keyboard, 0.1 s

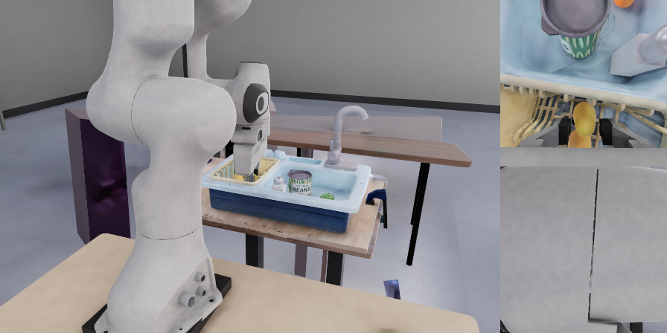R 4 390 917, 0 100 -1, -25 -1 -97, 33. Camera 467, 0 37 93, 100 1 0

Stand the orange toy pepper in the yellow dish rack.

> d1 r18 s1 z2
